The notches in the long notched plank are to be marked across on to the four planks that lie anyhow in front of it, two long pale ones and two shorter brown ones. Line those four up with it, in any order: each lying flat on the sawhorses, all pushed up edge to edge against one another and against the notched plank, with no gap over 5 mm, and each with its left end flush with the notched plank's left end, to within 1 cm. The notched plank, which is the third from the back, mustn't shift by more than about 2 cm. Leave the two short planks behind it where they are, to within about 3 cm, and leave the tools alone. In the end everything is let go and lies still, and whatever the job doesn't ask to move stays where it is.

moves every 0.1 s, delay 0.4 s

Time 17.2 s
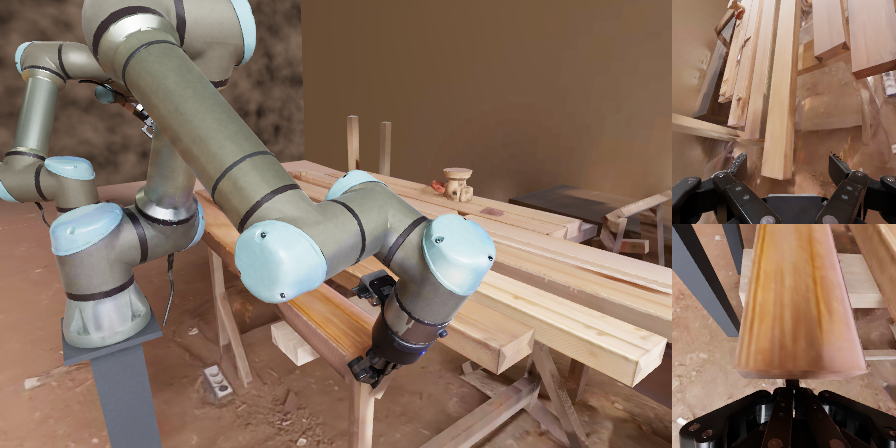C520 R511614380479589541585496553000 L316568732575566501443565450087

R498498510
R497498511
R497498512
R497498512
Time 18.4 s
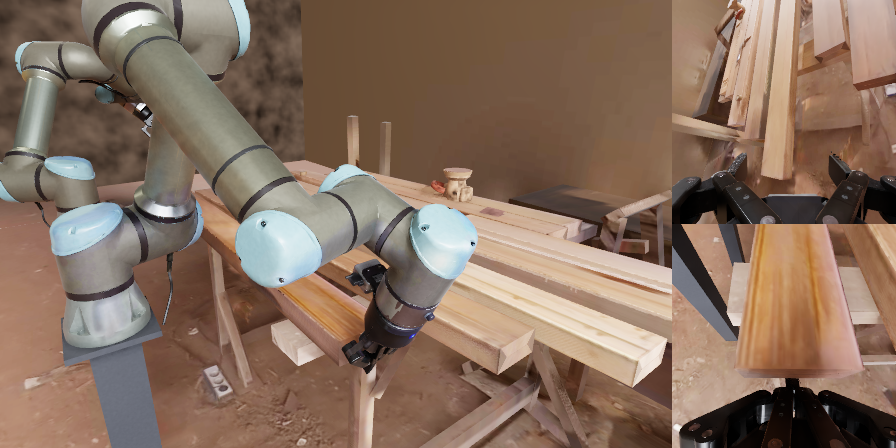C520 R509614389479589541585496553000 L316568732575566501443565450087

R497498512
R498498512
R498498512
R497498511
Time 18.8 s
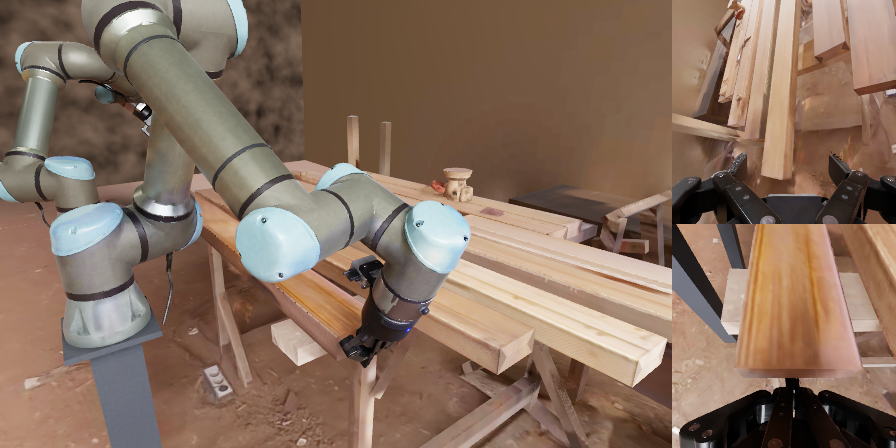C520 R508614393479589541585496553000 L316568732575566501443565450087

R497498512
R497498512
R498497512
R498497510
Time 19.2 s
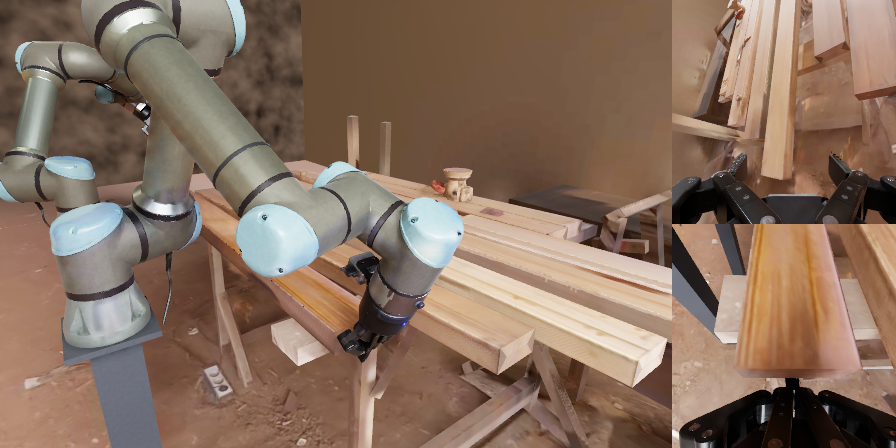C520 R508614396479589541585496553000 L316568732575566501443565450087

R498498509
R499500504
R501501501
R502503498
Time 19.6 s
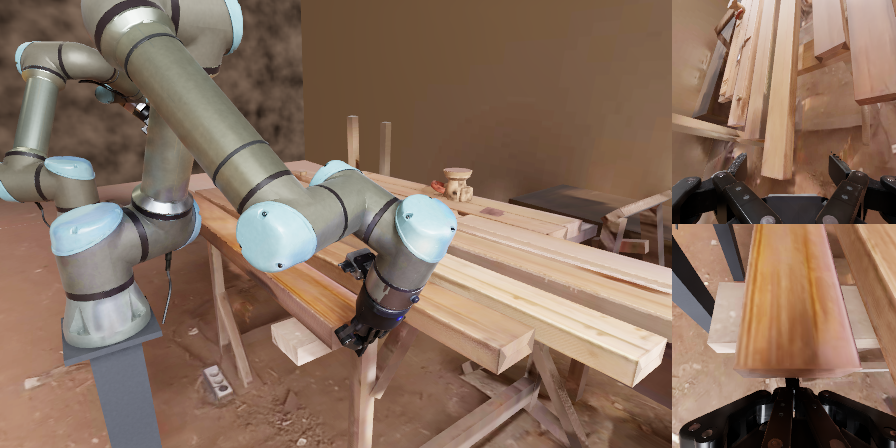C520 R507614400479589541585496553000 L316568732575566501443565450087

R503504496
R503505495
R503504495
R503498495
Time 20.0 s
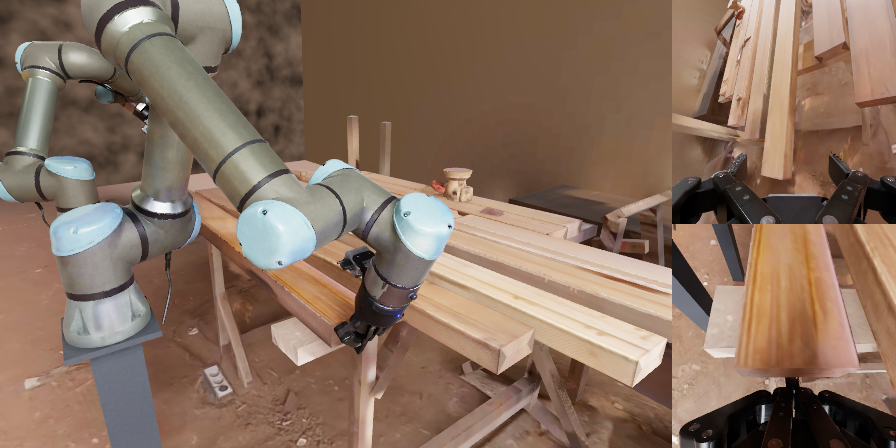C520 R507615401479589541585496553000 L316568732575566501443565450087

R503490494
R504485493
R504483492
R504483492
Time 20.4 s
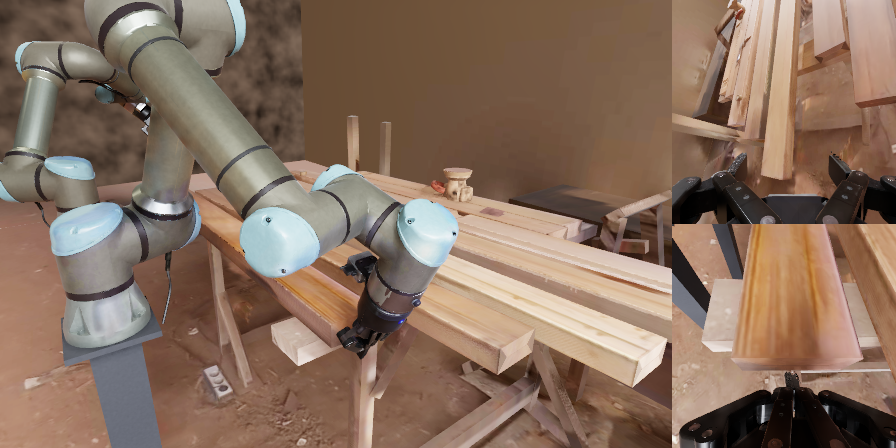C520 R508616399479589541585496553000 L316568732575566501443565450087

R503484492
R504484492
R504483492
R504482493
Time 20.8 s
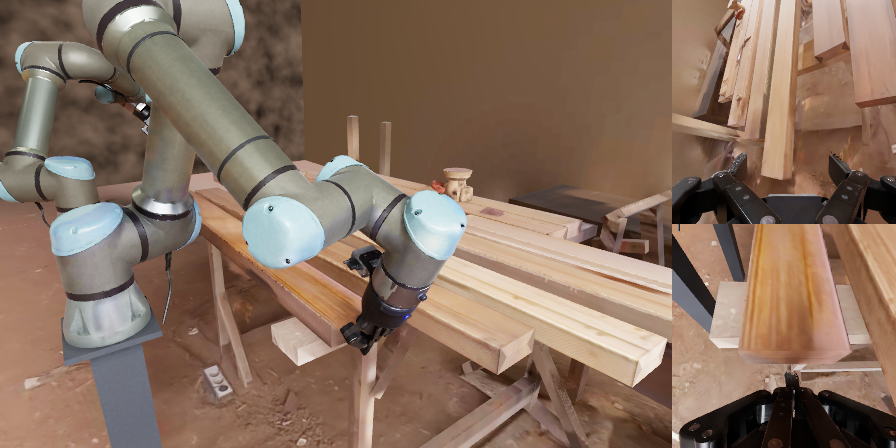C520 R509611397479588541585496553000 L316568732575566501443565450087

R504483493
R504483493
R504483492
R503483492
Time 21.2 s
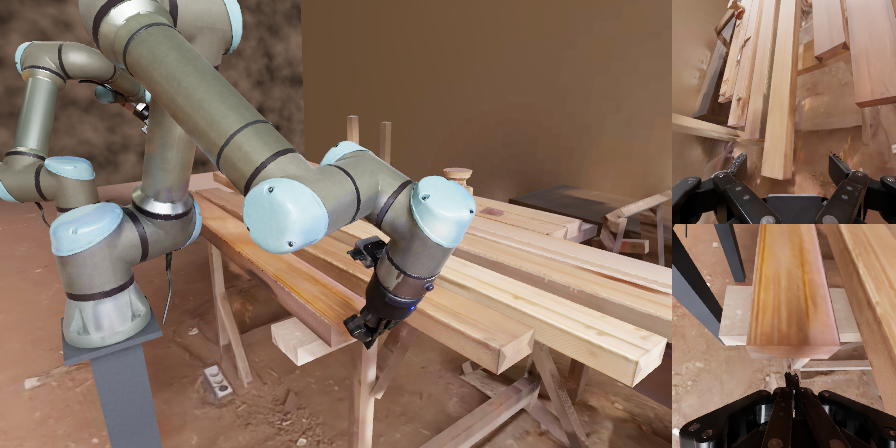C520 R510606394479588541585496553000 L316568732575566501443565450087

R504483492
R504483493
R504483493
R503483493
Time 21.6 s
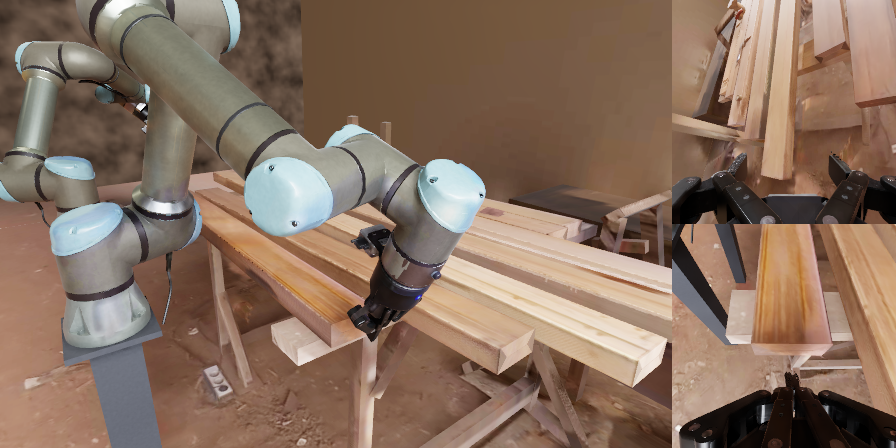C520 R511601392479588541585496553000 L316568732575566501443565450087

R503483492
R508488493
R512493493500501500500
R516498494
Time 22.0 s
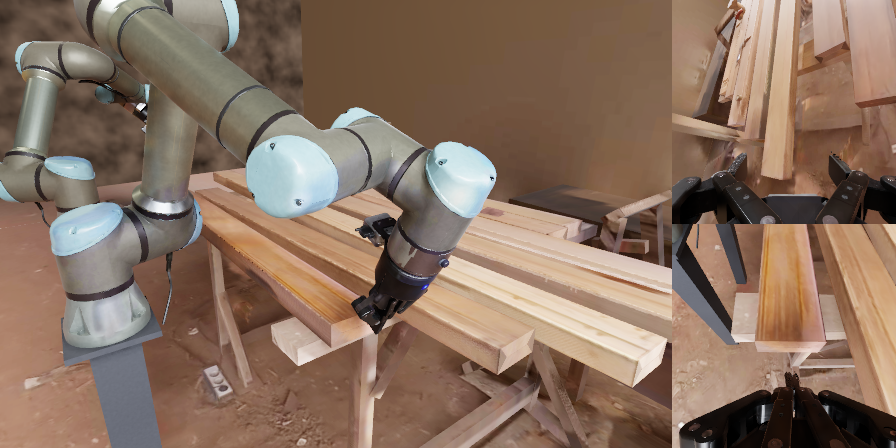C520 R513596390479588541585496553000 L316568732575566501443565450087

R516500495501501499500
R516500495
R516500495
R516499494
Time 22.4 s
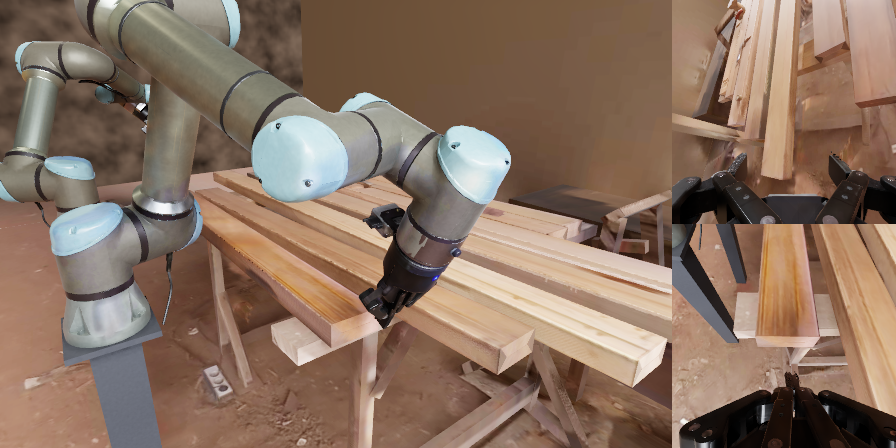C520 R516592387479588542585496552000 L316568732575566501443565450087

R510500497
R510500497501501499500
R511500497
R516499495
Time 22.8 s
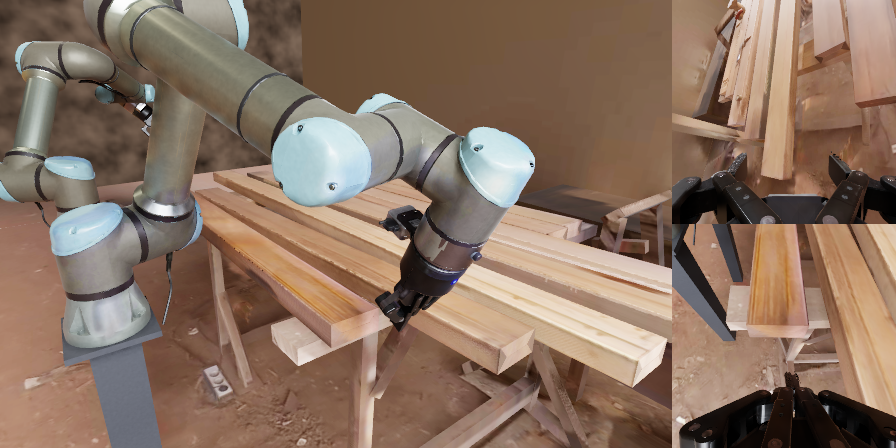C520 R522592385480589542585494552000 L316568732575566501443565450087

R516499494
R516500495501500499500
R516500495
R515500495501501499500
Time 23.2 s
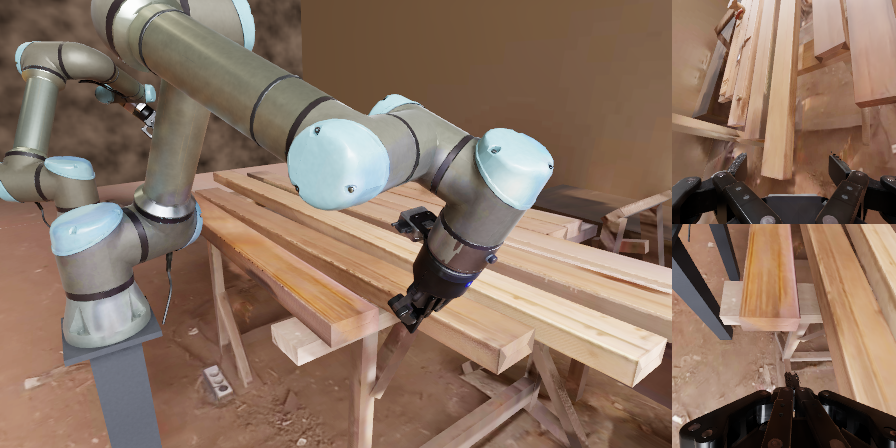C520 R527592383481588543586493551000 L316568732575566501443565450087

R510499496
R510500497
R512500496500500499500
R516500495
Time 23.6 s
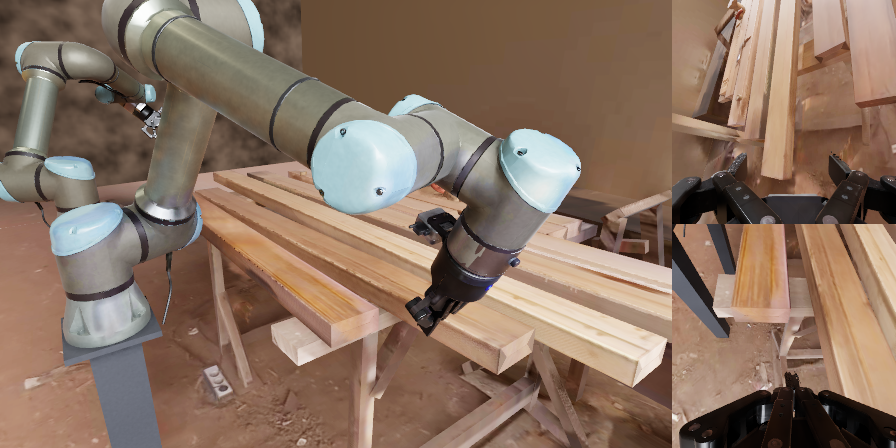C520 R532592382482588544586492551000 L316568732575566501443565450087

R516499495501500499500
R516499495
R516500495501501499500
R515500495
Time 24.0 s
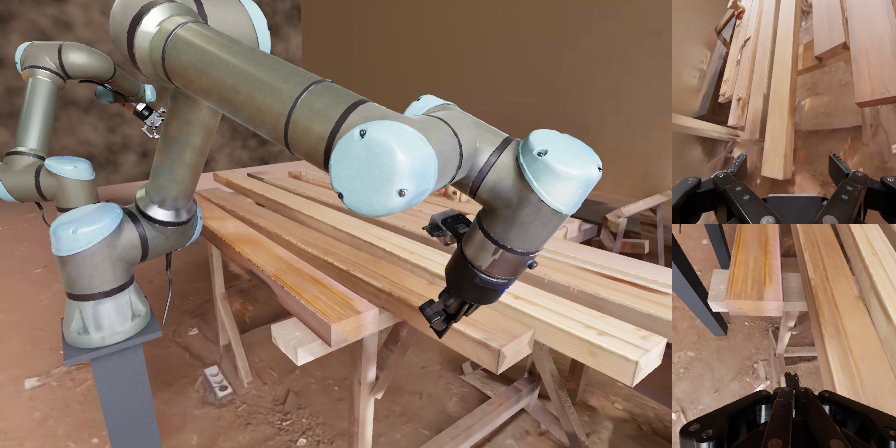C520 R536592380483588544586491550000 L316568732575566501443565450087

R510500497
R510500497
R512500497501500499500
R516499495
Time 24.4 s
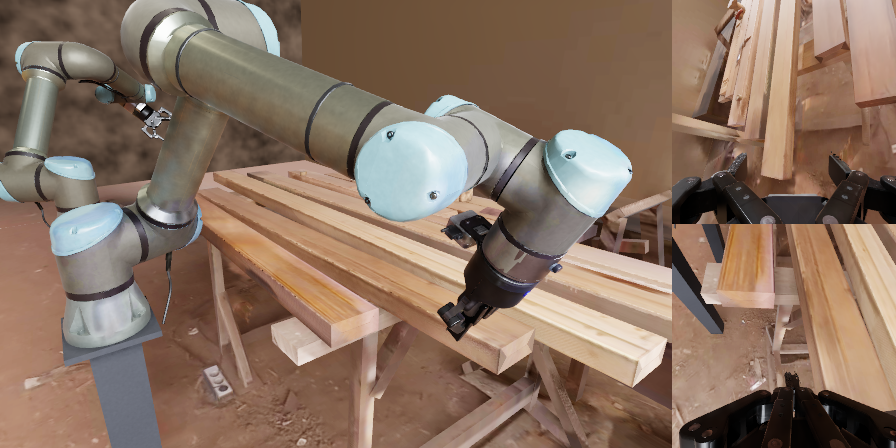C520 R542592378485588545586490549000 L316568732575566501443565450087

R516499495
R515500494500501499500
R516500495
R516500495
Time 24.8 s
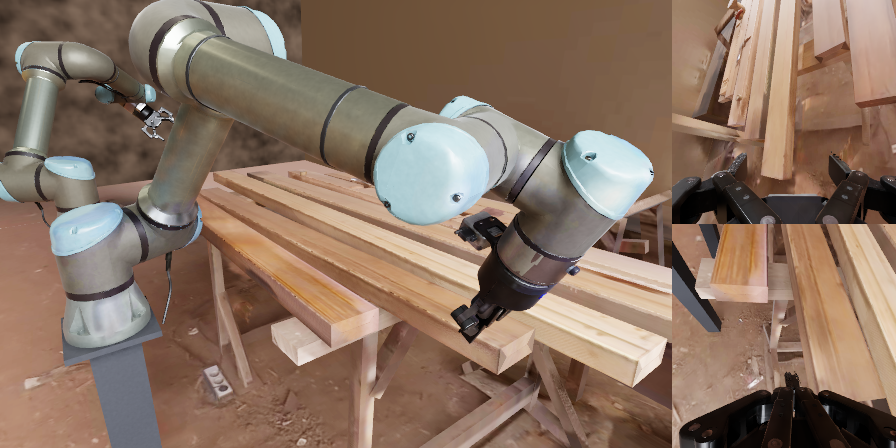C520 R547591376486588546586488549000 L316568732575566501443565450087

R511500496
R510500497501500499500
R511500497
R516500495
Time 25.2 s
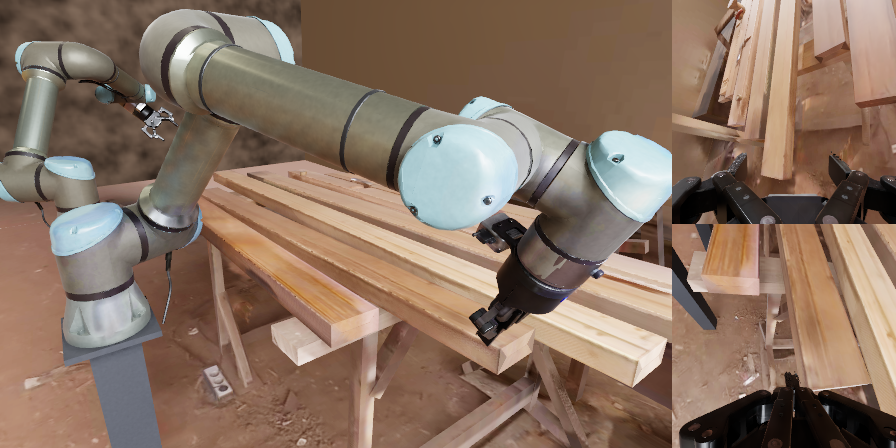C520 R551591374487588546587488548000 L316568732575566501443565450087

R515500494501501499500
R516500495
R515500495
R514500495
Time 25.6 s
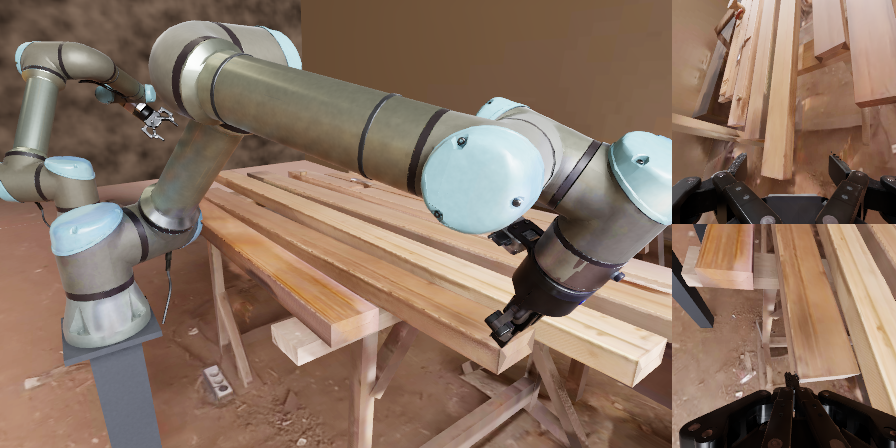C520 R556591373488588546587486548000 L316568732575566501443565450087

R510500497
R509500497
R509500497501501499500
R510500497
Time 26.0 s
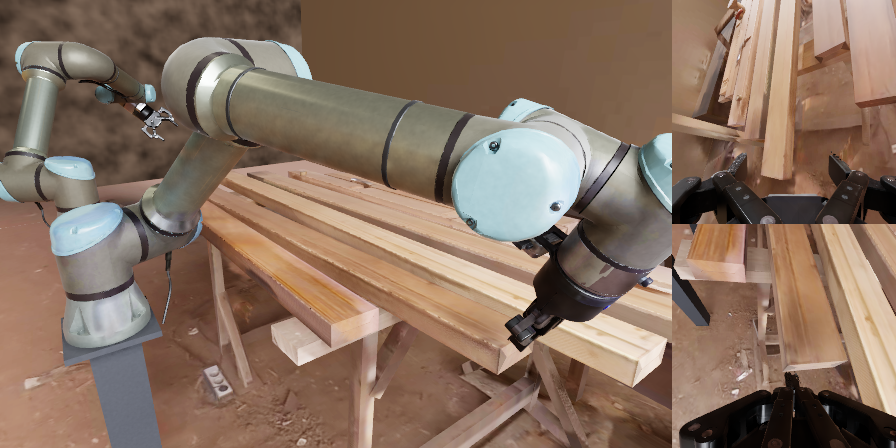C520 R561591371489587547587485547000 L316568732575566501443565450087

R509500498
R508500497
R507500498
R507500498
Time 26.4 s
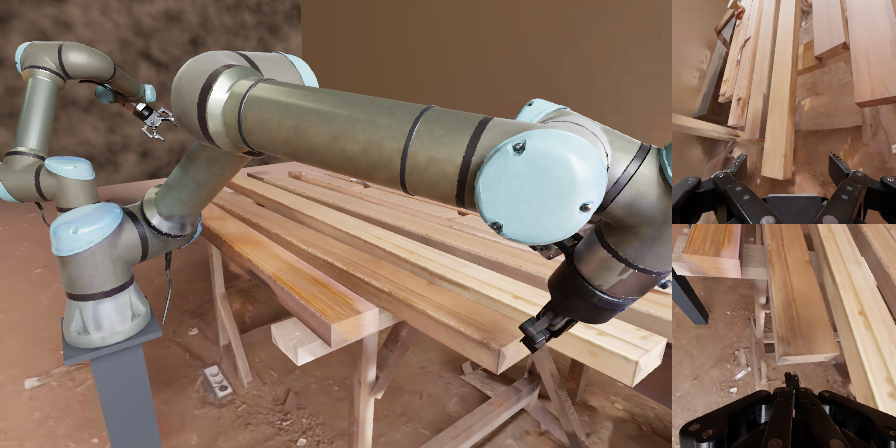C520 R565591369490587548587485547000 L316568732575566501443565450087

R506500499
R506500499
R505500499
R504501499500500499500
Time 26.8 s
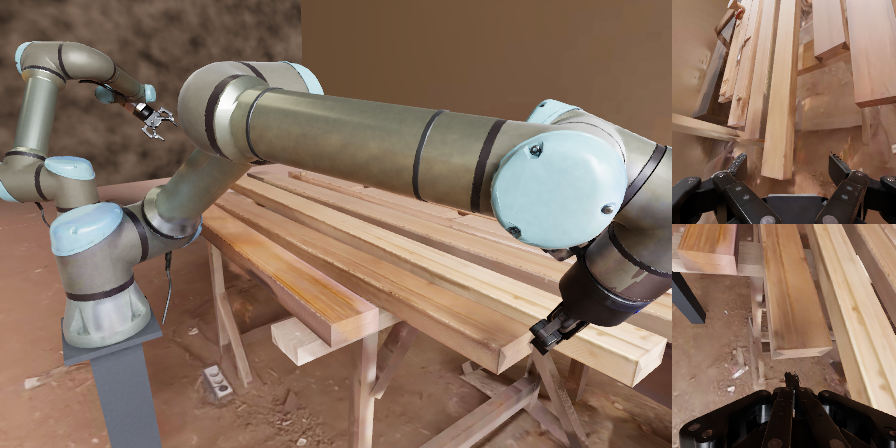C520 R568591368490587548587484546000 L316568732575566501443565450087

R504501499
R503501499
R504497498
R502500499
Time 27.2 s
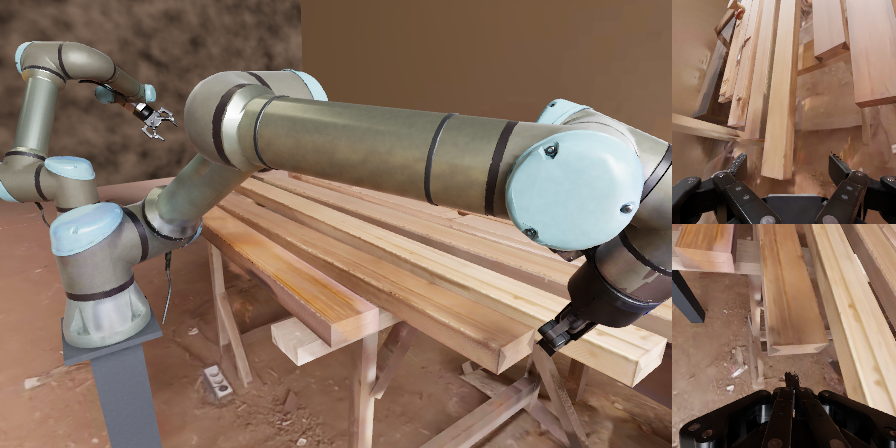C520 R570591368491587548587484546000 L316568732575566501443565450087

R503500499
R503500500
R503500500
R503500500
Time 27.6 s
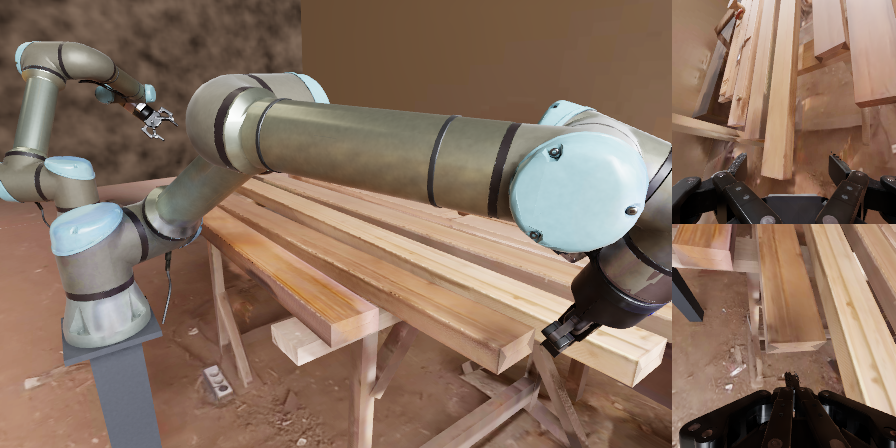C520 R571591367491587548587483546000 L316568732575566501443565450087

R502501500
R503501500
R503501500501500500500
R503500499
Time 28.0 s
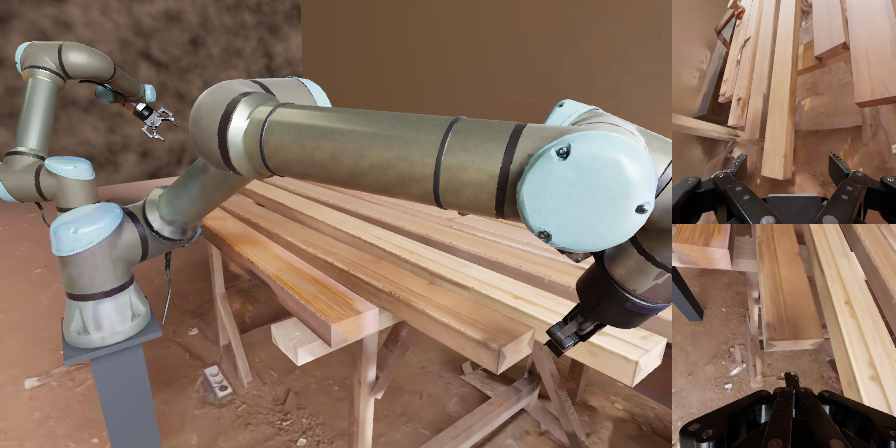C520 R572590367491587548587483546000 L316568732575566501443565450087

R502500499
hold
hold
hold
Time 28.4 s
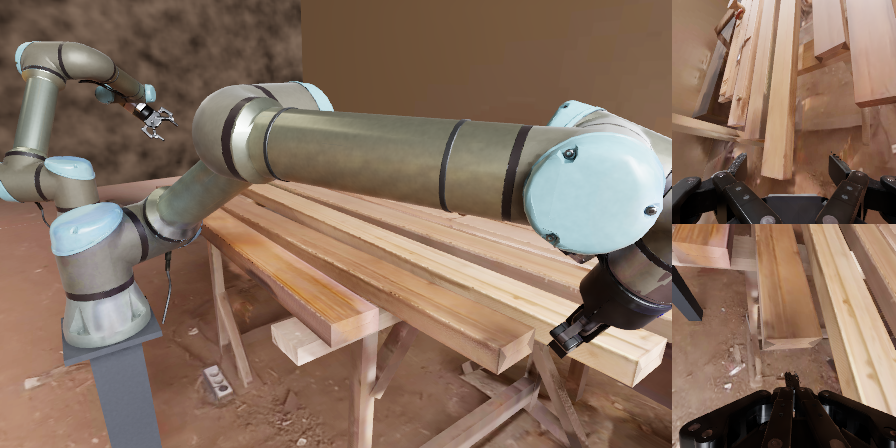C520 R573591367491587548587483546000 L316568732575566501443565450087

hold
R498505504
R497509507
R496512511
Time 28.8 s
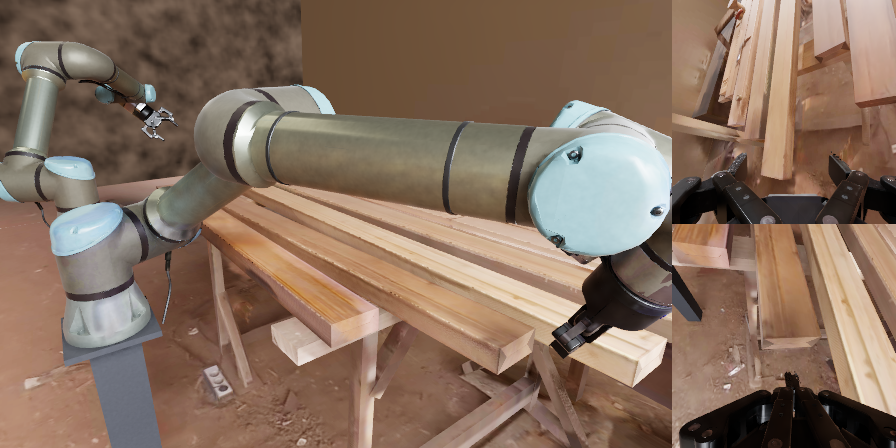C520 R573591366491587549587483546000 L316568732575566501443565450087

R497507511
R496508511
R496508511
R498505508
R499505507
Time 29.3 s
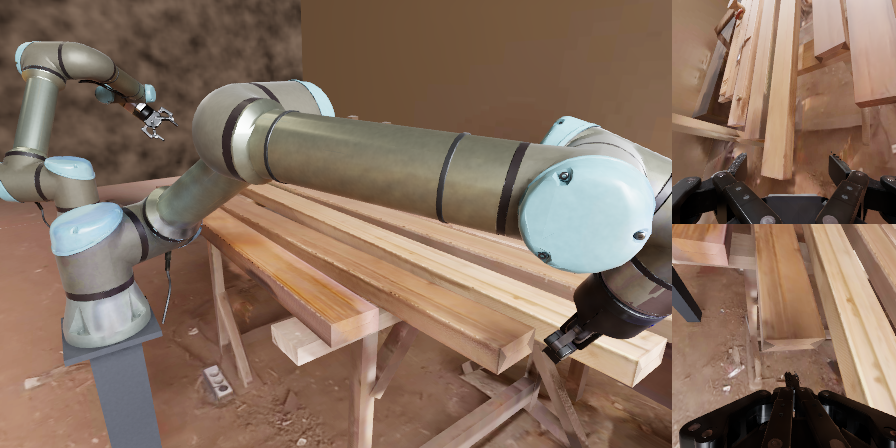C520 R572595369491587549587483546000 L316568732575566501443565450087

R500507506
R499511509
R499511509
R499510509
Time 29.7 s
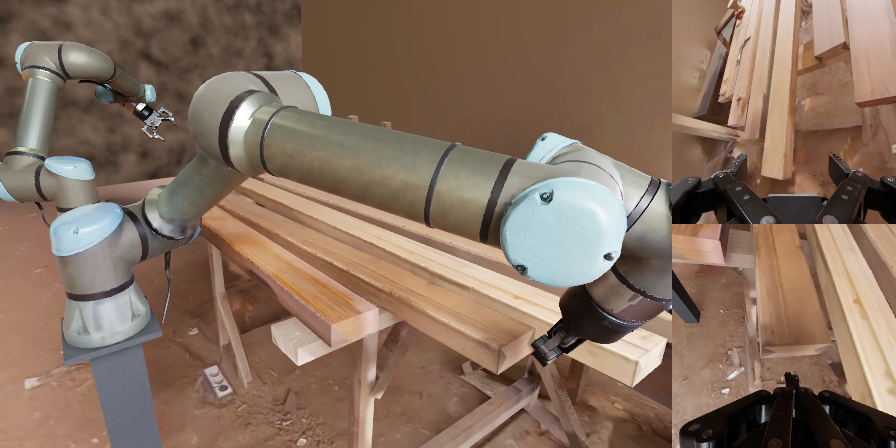C520 R571599372491587549587483546000 L316568732575566501443565450087

R499510508
R500510509
R500506506
R500506507
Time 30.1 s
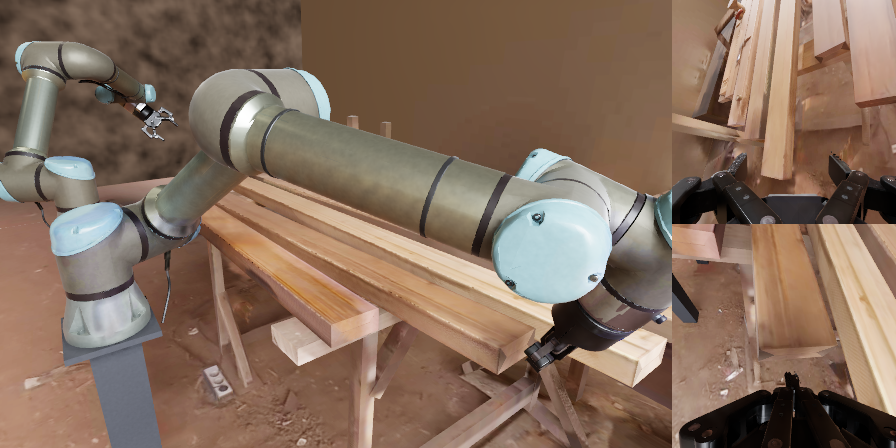C520 R570604375491587549587483546000 L316568732575566501443565450087

R499507507
R499511509
R499511508
R500511508
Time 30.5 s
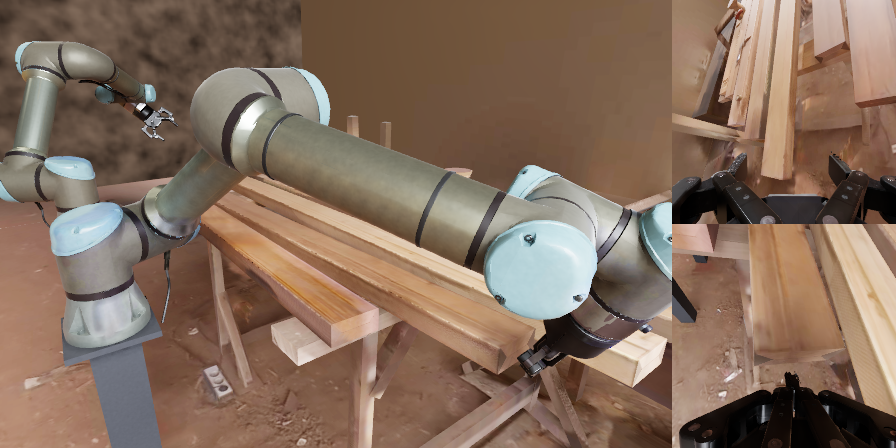C520 R570608377491587549587483546000 L316568732575566501443565450087

R499511509
R500511509
R499508507
R500501504
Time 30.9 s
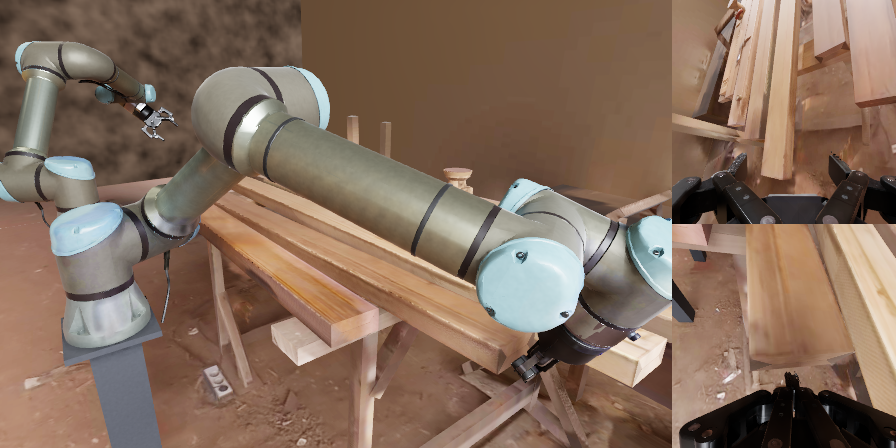C520 R569613380491587549587483546000 L316568732575566501443565450087

R498497504
R498495504
R499494504
R499494503
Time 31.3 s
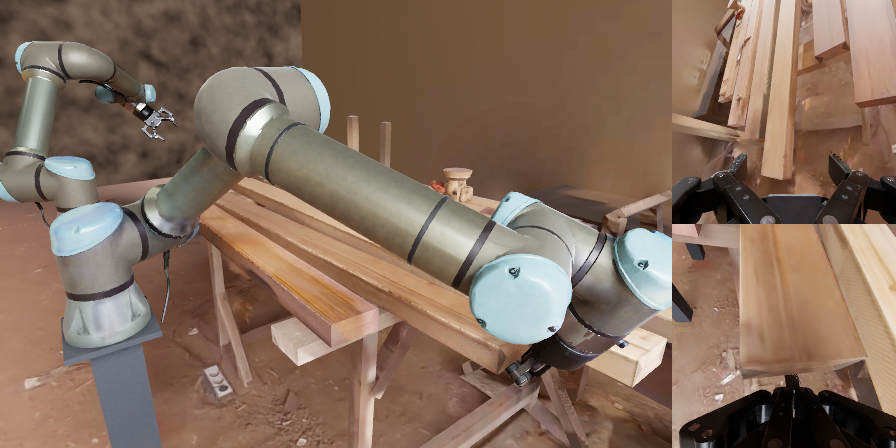C520 R569617382491587549587483546000 L316568732575566501443565450087

R499493504
R498493504
R498493505
R499492505
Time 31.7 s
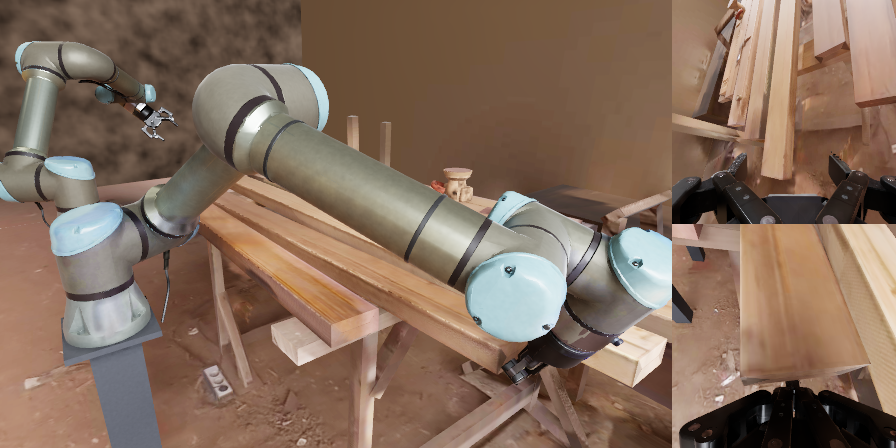C520 R568616383491587549587483546000 L316568732575566501443565450087

R499492505
R499491505
R498492506
R498492505
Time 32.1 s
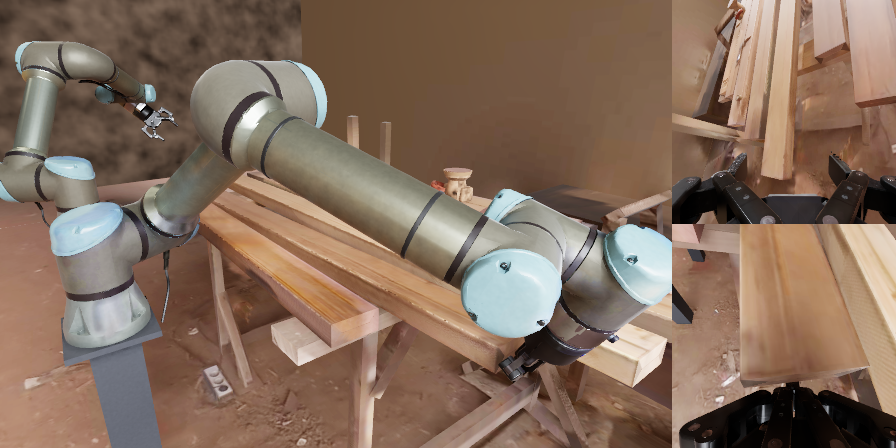C520 R568616384491587549587483546001 L316568732575566501443565450087

R498494505
R497494506
R496495507
R494494508
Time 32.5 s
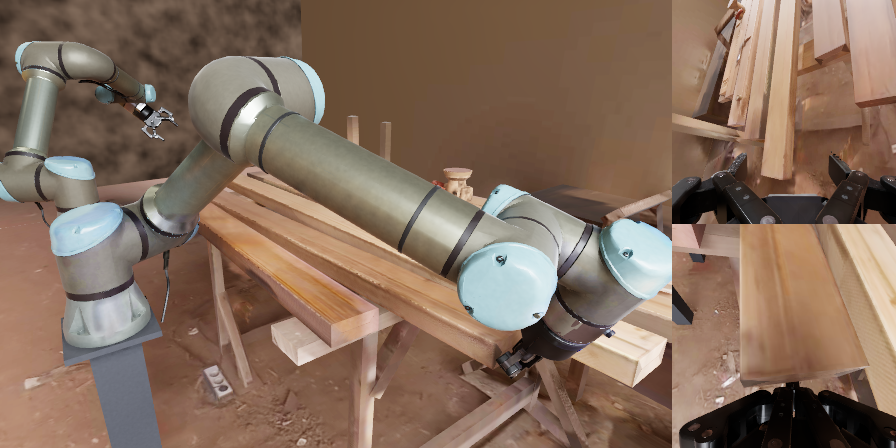C520 R567615385491587549587483546001 L316568732575566501443565450087

R494494508
R493494508
R493495509
R492495509
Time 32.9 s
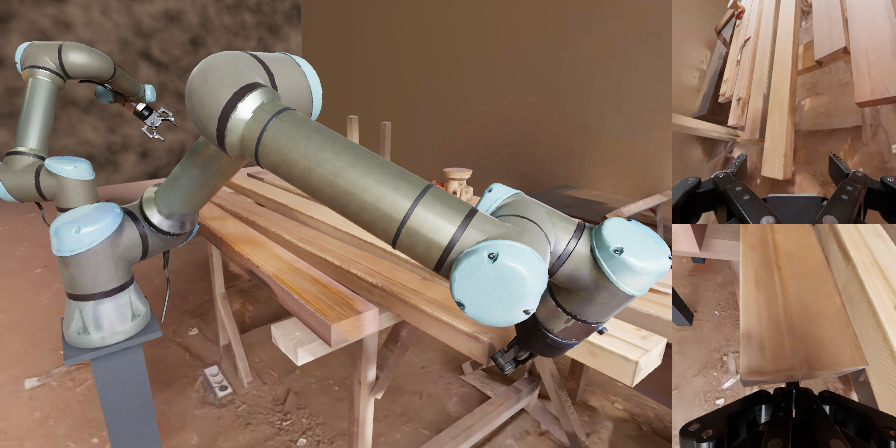C520 R565615387491587549587483546001 L316568732575566501443565450087

R492494510
R492494509
R493494509
R493495509
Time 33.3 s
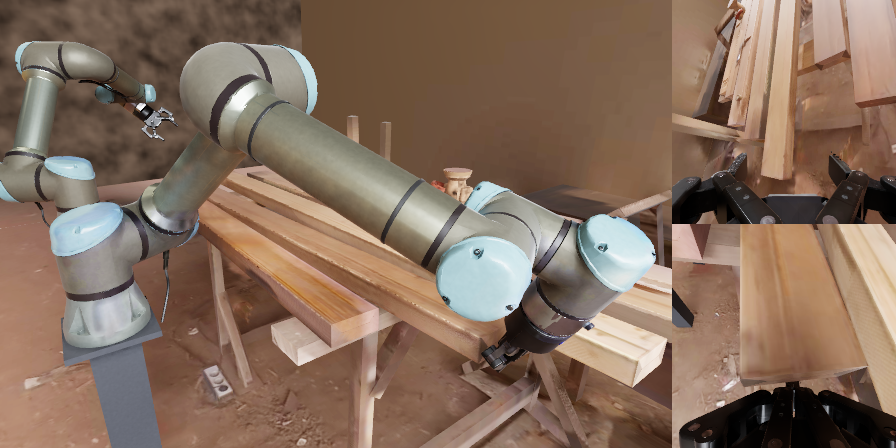C520 R562615389491587549587483546001 L316568732575566501443565450087

R493495510
R492495510
R492495509
R492495509
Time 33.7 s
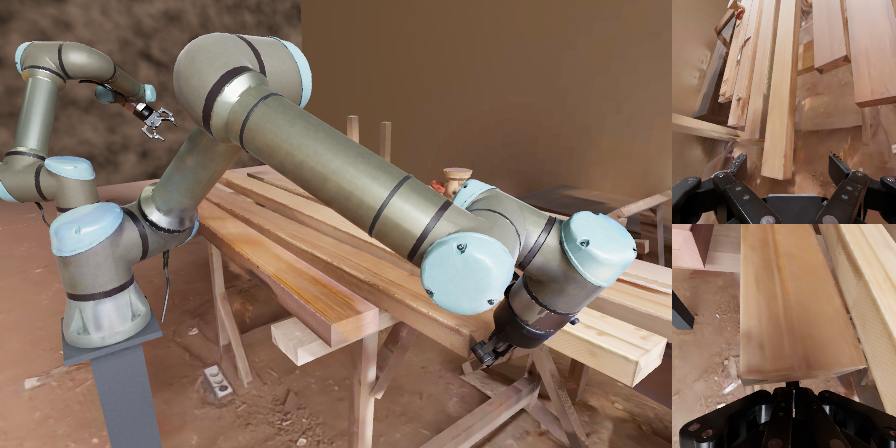C520 R560614392491587549587483546001 L316568732575566501443565450087

R492495509
R492495510
R492495509
R493495509
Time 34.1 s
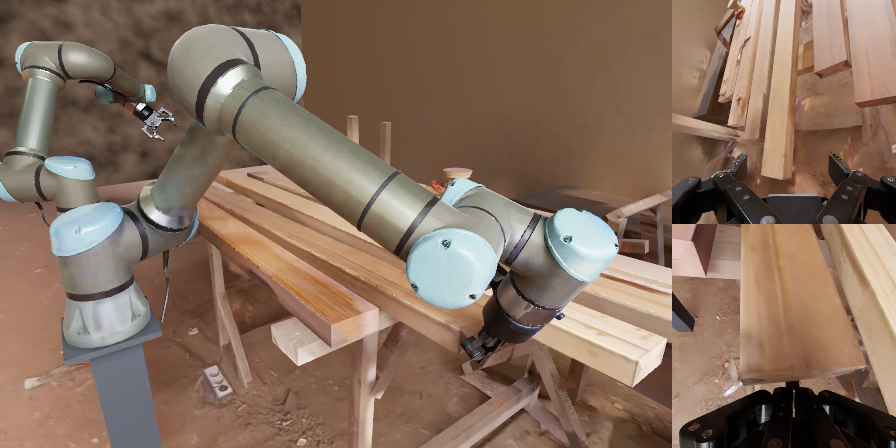C520 R556614395491587549587483546001 L316568732575566501443565450087

R492495509
R492495510
R492495510
R492495509
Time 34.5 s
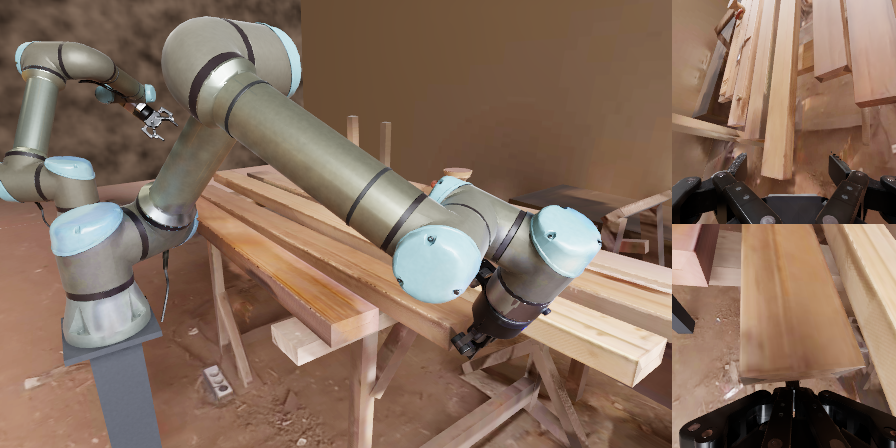C520 R554614397491587549587483546001 L316568732575566501443565450087

R492496509
R492496509
R492496509
R492495509
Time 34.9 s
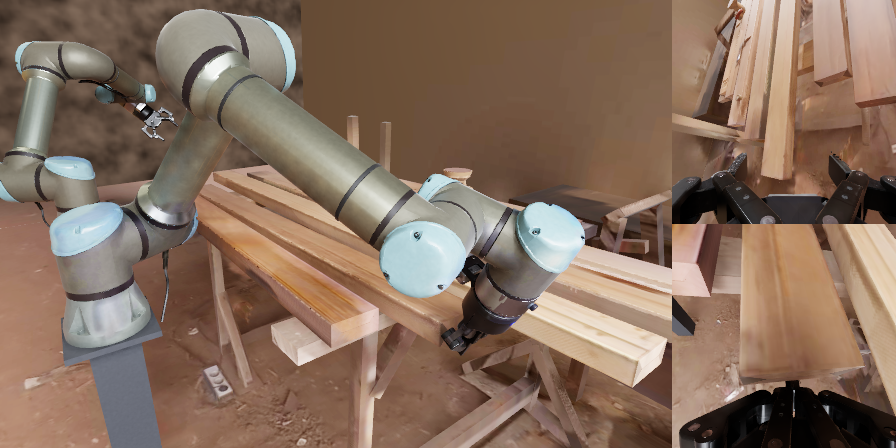C520 R551614400491587549587483546001 L316568732575566501443565450087

R492495509
R492496510
R492496510
R492496510
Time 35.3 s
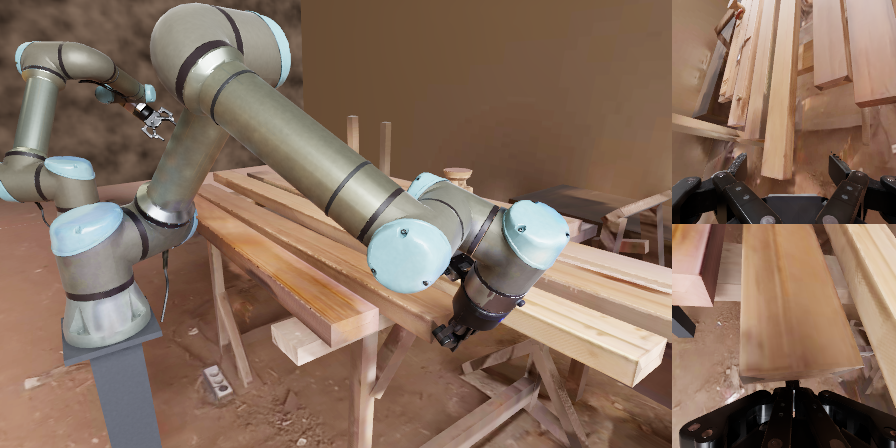C520 R547614402491587549587483546001 L316568732575566501443565450087

R500500500
R500500500
R508502493
R513500489
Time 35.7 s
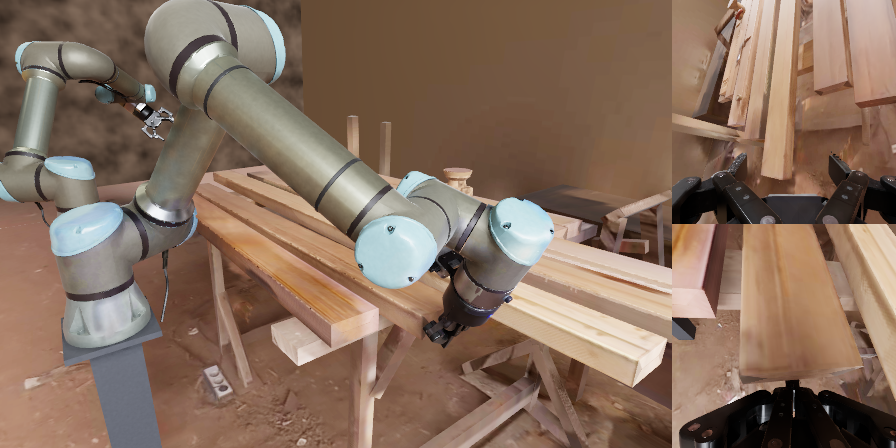C520 R545615404491587549587483546001 L316568732575566501443565450087

R511500490
R502500498
hold
hold
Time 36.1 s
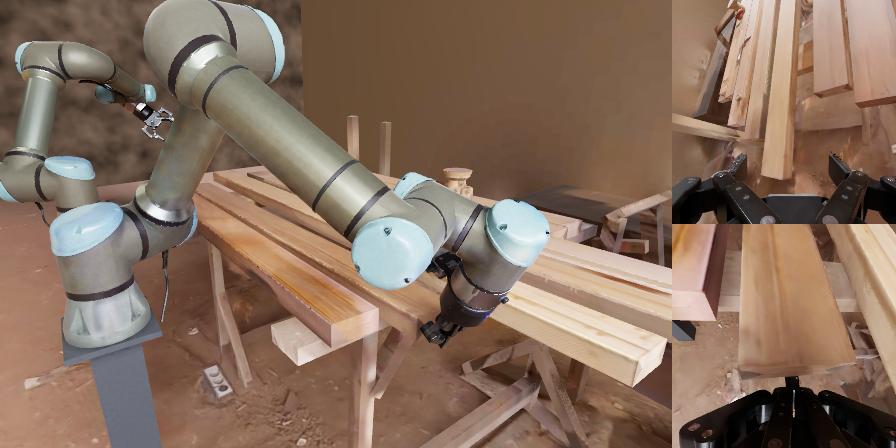C520 R545615404491587549587483546001 L316568732575566501443565450087

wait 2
R498501502498499503500
R496503503497497505500
R494505504496496506500
R493506504496496505500
R494506504496497505500
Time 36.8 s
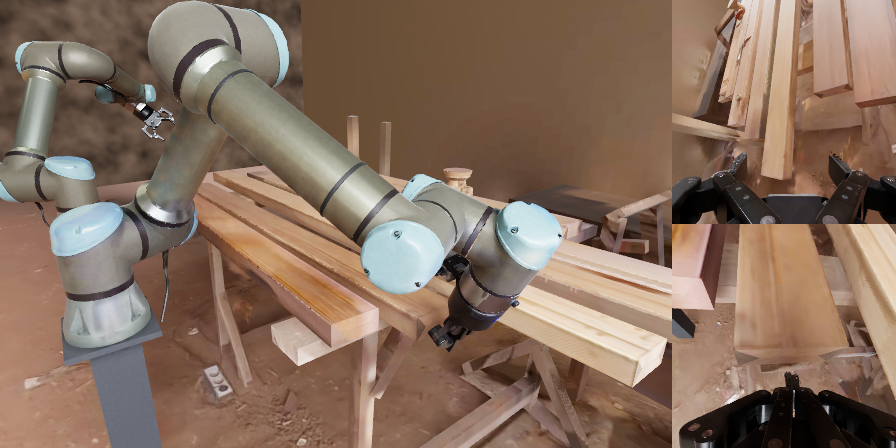C520 R547615403491587549587483546001 L316568732575566501443565450087

R494505504496497506500
R496503504498498504500
R497500504
R498498504
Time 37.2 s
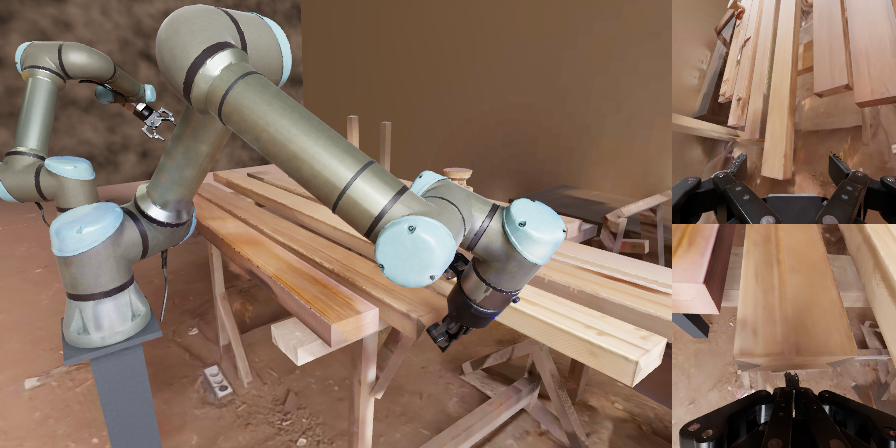C520 R544616404483588544586491551001 L316568732575566501443565450087

R498497504
R499495503
R499495503
R499495504
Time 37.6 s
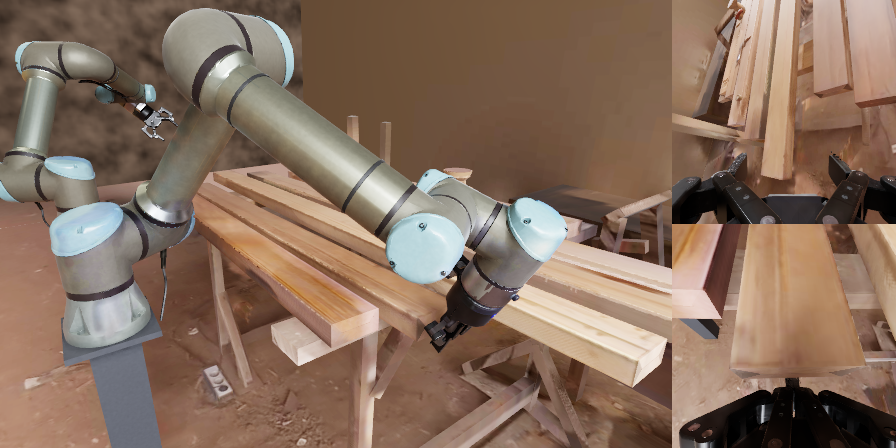C520 R543617405478588541585496553001 L316568732575566501443565450087

R498494505
R499494505
R498494505
R499494505
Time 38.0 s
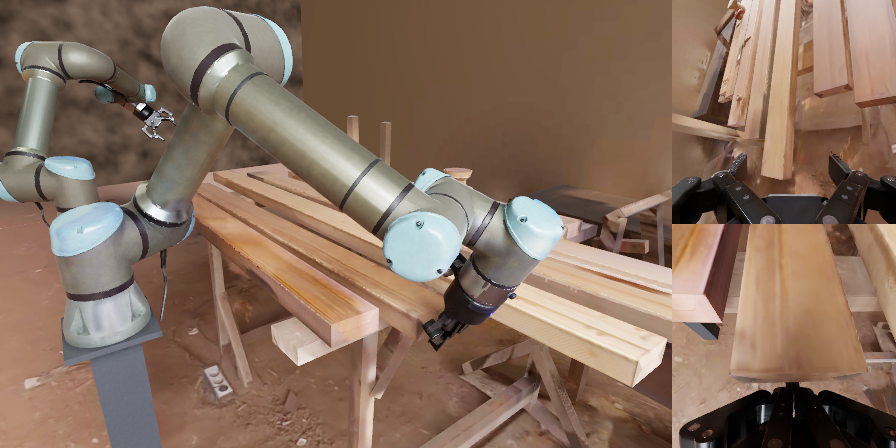C520 R542617406478588541585496553001 L316568732575566501443565450087

R498494506
R498495505
R497496504
R497497504
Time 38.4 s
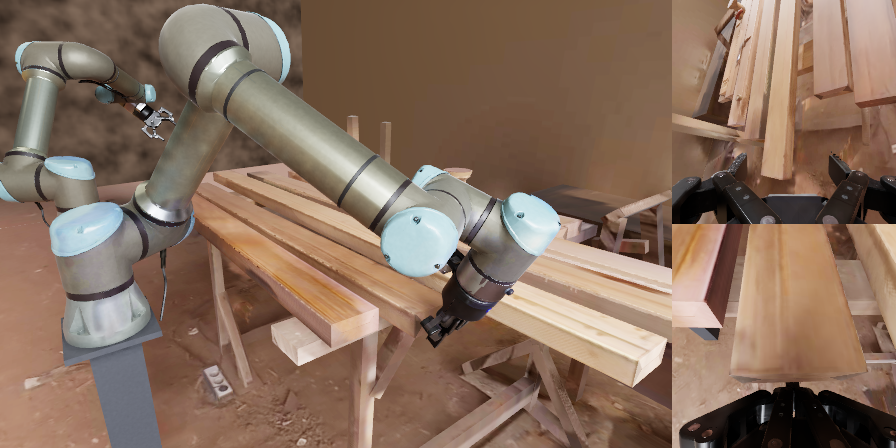C520 R541616407478588541585496553001 L316568732575566501443565450087

R497496504
R496497505
R495496505
R494497506
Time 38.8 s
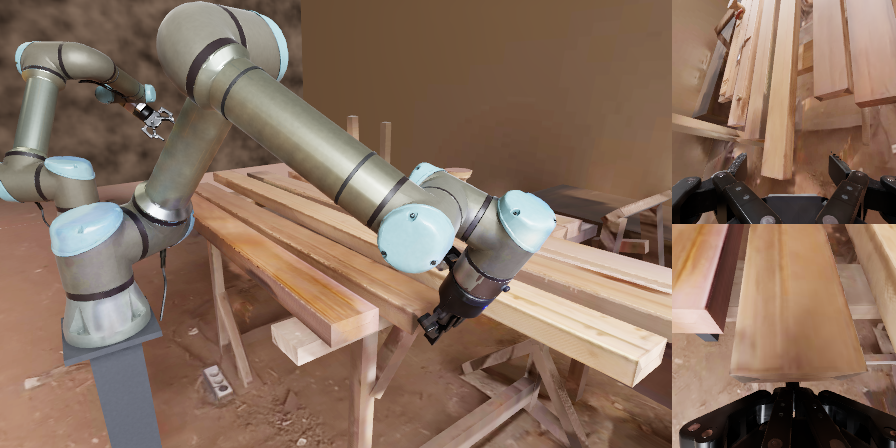C520 R540616408478588541585496553001 L316568732575566501443565450087

R494497506
R494497506
R494497506
R494497506
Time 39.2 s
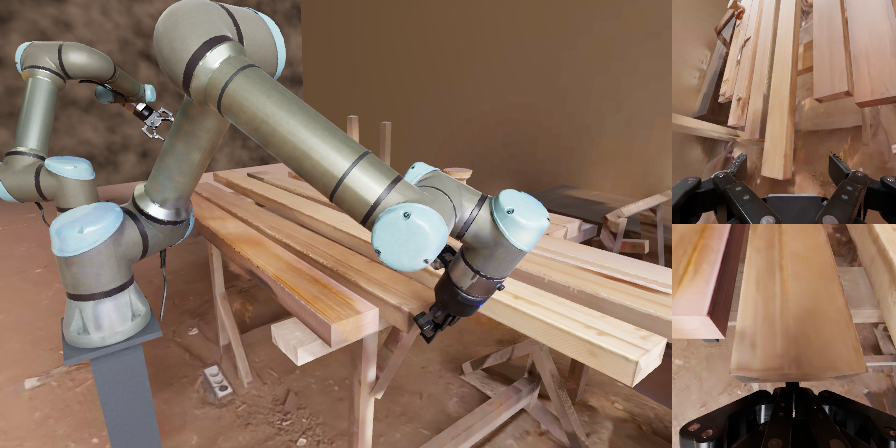C520 R539615409478588541585496553001 L316568732575566501443565450087

R494497506
R494497506
R494497506
R494497506
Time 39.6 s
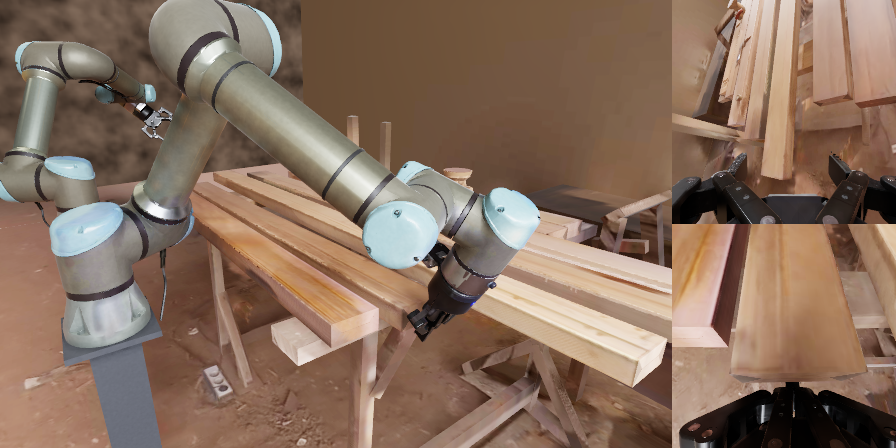C520 R536615411478588541585496553001 L316568732575566501443565450087

R494497505
R495497505
R496497505
R499498502
